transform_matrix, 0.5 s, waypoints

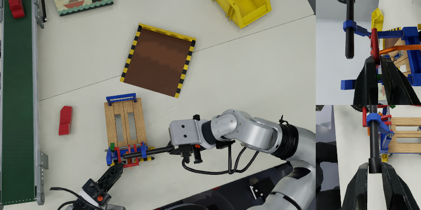R 230 -52 171, 10 71 -70, 99 -16 -2, 15. L 236 75 135, 52 -86 -3, -4 1 -100, 7. Camera 78 37 947, 32 -11 -94, -33 -94 0
right matrix: 0.127 0.987 0.100 0.230 0.688 -0.161 0.708 -0.052 0.714 -0.021 -0.699 0.171; gripper: 0.015
left matrix: -0.855 -0.044 0.517 0.236 -0.518 0.011 -0.856 0.075 0.032 -0.999 -0.032 0.135; gripper: 0.007

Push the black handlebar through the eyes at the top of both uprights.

right matrix: 0.130 0.987 0.096 0.232 0.687 -0.160 0.709 -0.038 0.715 -0.026 -0.699 0.169; gripper: 0.000
left matrix: -0.855 -0.044 0.517 0.236 -0.518 0.011 -0.855 0.075 0.032 -0.999 -0.032 0.135; gripper: 0.000
